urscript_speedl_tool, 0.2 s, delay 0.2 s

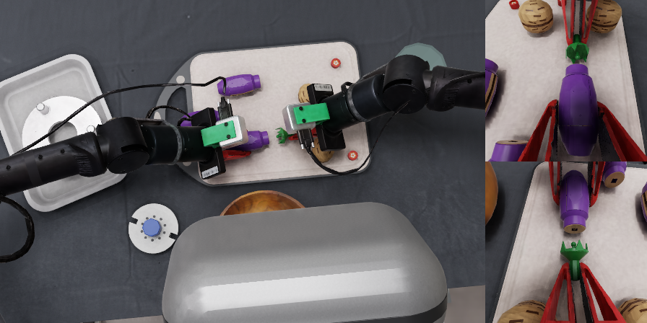R 93 1012 226, -64 75 -13, -22 -1 98, 8. L -2 1013 207, 75 64 15, 19 0 -98, 33. Camera 1038, 0 99 17, 100 0 0

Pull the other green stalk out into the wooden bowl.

speedl(in_tool([0.007, 0.000, -0.007, 0.00, 0.01, -0.01]), a=5) # right
rq_move(255) # right
speedl(in_tool([0.000, 0.000, 0.000, 0.00, 0.00, 0.00]), a=5) # left
rq_move(181) # left
